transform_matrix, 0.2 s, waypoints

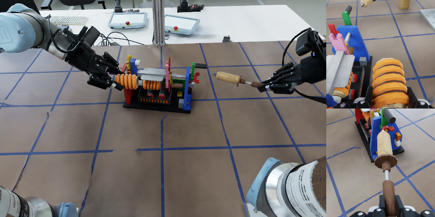R 414 -329 202, 32 59 -74, 87 -49 -2, 18. L 451 123 207, -11 -76 -64, -99 15 0, 48. Camera -16 -11 612, 65 0 -76, -2 -100 -2
right matrix: 0.377 0.870 0.317 0.414 0.639 -0.492 0.591 -0.329 0.670 -0.020 -0.742 0.202; gripper: 0.018
left matrix: -0.097 -0.989 -0.110 0.451 -0.635 0.147 -0.759 0.123 0.767 -0.003 -0.642 0.207; gripper: 0.048

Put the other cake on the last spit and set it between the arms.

right matrix: 0.239 0.948 0.209 0.422 0.688 -0.317 0.653 -0.219 0.685 -0.012 -0.728 0.213; gripper: 0.000
left matrix: -0.115 -0.984 -0.132 0.463 -0.632 0.176 -0.755 0.104 0.767 -0.003 -0.642 0.215; gripper: 0.008
